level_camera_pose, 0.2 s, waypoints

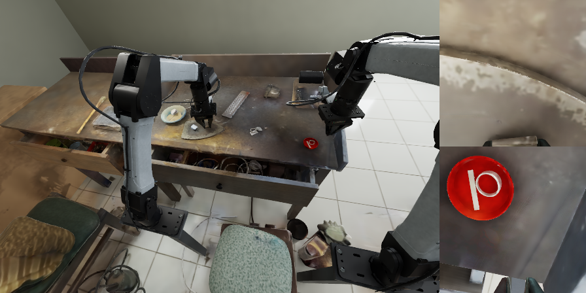R 303 460 388, 0 100 -2, 100 0 3, 9. L -121 534 538, -1 100 -2, 100 1 2, 22. Camera 559, -10 79 61, 99 12 0
R576615347500600498600500503009 L470633384499600498600501502022

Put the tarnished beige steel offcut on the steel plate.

L469633384499600498600501503000
